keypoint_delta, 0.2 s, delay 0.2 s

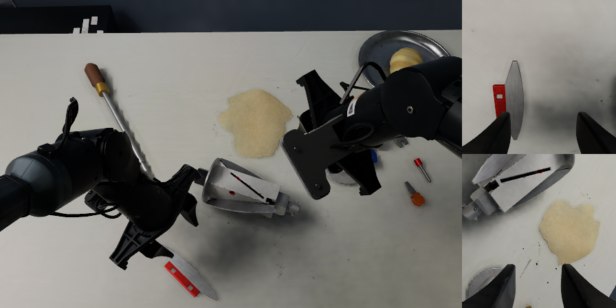R 111 471 283, -28 90 33, -49 -43 76, 34. L -80 583 189, 31 94 -10, 60 -11 79, 52. Camera 640, 0 87 49, 100 0 0

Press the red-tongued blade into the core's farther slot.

R500500500502502496498498503 L537488450428522526413504525
